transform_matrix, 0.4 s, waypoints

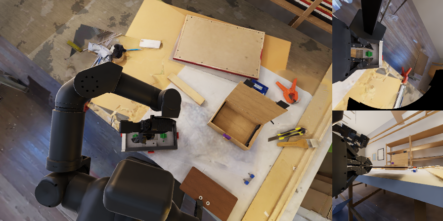R 55 -252 38, 98 18 1, 1 2 -100, 4. L 231 142 112, -19 47 -86, 92 40 2, 31. Camera 158 -38 957, 27 9 -96, 36 -93 1
right matrix: 0.181 0.007 0.983 0.055 -0.983 0.021 0.181 -0.252 -0.020 -1.000 0.011 0.038; gripper: 0.004
left matrix: -0.352 0.916 -0.194 0.231 0.784 0.402 0.474 0.142 0.511 0.015 -0.859 0.112; gripper: 0.031

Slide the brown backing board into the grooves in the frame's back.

right matrix: 0.255 0.037 0.966 0.192 -0.959 0.133 0.249 -0.240 -0.120 -0.990 0.069 0.123; gripper: 0.000
left matrix: -0.352 0.916 -0.192 0.232 0.784 0.401 0.474 0.142 0.511 0.017 -0.860 0.112; gripper: 0.030
